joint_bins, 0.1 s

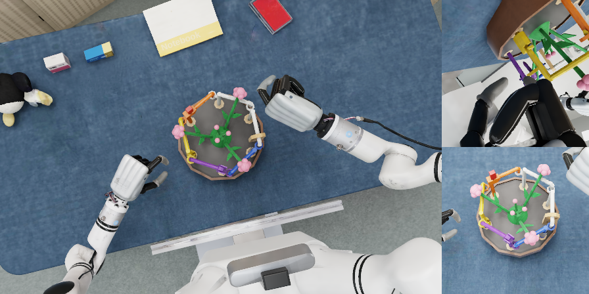R joints 28 -69 20 -109 -105 55 273, 413 -142 296, 76 -6 -64, 23 96 18, 21, tips -20 102 114, -37 122 138, -30 83 79, -44 83 63, -60 81 54. L joints -13 -105 -9 -37 127 93 -30, 289 176 124, -14 -91 -40, 76 -36 55, 22, tips 17 98 119, 42 119 139, 32 81 77, 43 81 61, 56 86 48. Camera 225 42 1008, 10 -2 -99, -24 -97 0

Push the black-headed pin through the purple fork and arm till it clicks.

128 128 128 128 128 128 128 71 128 128 128 128 128 128 128 128 128 128 128 128 128 128 128 130 135 129 121 127 120 130 73 128 128 128 128 128 128 128 128 128 128 128 128 128 128 128
